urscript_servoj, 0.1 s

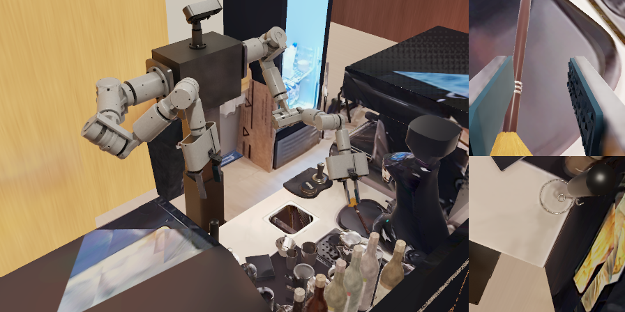R joints -2 60 46 -83 69 123 16, 486 -347 366, 24 2 -97, 42 -90 9, 94. L joints 45 99 -73 -66 -13 69 10, 637 239 76, 58 -33 -74, -49 -87 0, 30. Torso joints 340. Base. Camera 1409 -1080 1282, -61 55 -56, 67 74 0
servoj([-0.0426, 1.0461, 0.8033, -1.4530, 1.2016, 2.1545, 0.2715]) # right
rq_move(0) # right
servoj([0.7915, 1.7219, -1.2810, -1.1485, -0.2292, 1.2084, 0.1668]) # left
rq_move(173) # left
set_torso([0.340])
set_base([0.000, 0.000, 0.0000])

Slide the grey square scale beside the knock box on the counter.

servoj([-0.0633, 1.1304, 0.6955, -1.3443, 1.1678, 2.0496, 0.4410]) # right
set_base([0.000, 0.000, 0.0005])
